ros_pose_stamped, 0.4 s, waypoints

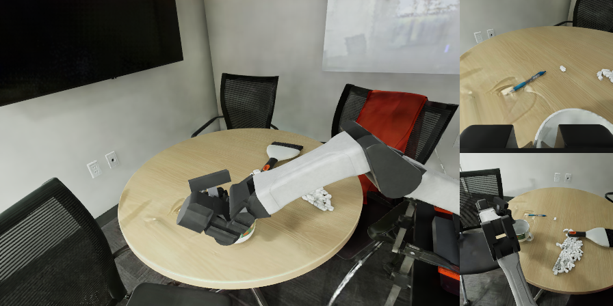R 554 226 87, 73 -57 -37, -60 -80 3, 9. Camera 214 567 548, 53 -69 -49, -82 -56 -10
pose: {position: {x: 0.5539, y: 0.2257, z: 0.0865}, orientation: {x: 0.786, y: -0.256, z: 0.530, w: 0.191}}
gripper: {position: 0.0088}

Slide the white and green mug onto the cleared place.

pose: {position: {x: 0.5499, y: 0.2000, z: 0.0846}, orientation: {x: 0.760, y: -0.309, z: 0.530, w: 0.215}}
gripper: {position: 0.0000}
